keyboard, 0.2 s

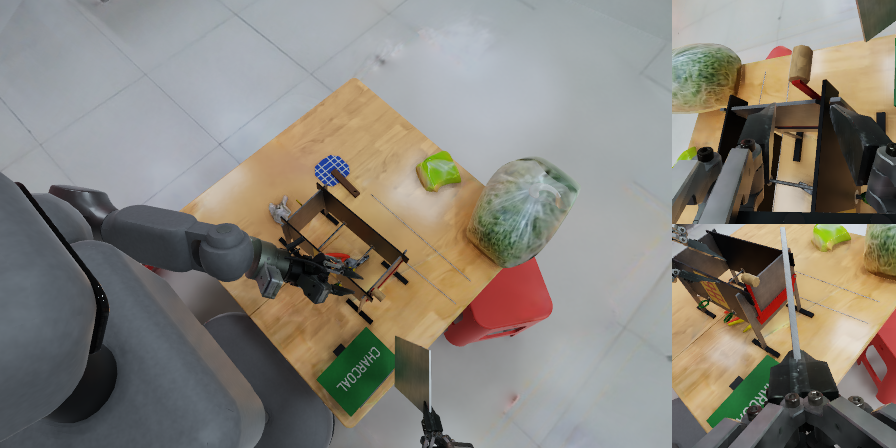R 163 803 -23, -5 57 82, 99 11 -1, 4. L 41 874 216, 81 58 -6, -46 58 -67, 37. Camera 1111, 0 93 38, 100 0 0

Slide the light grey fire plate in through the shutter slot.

R> d19 f9 i2 e2 j7 x4 L> d10 s7 i3 e2
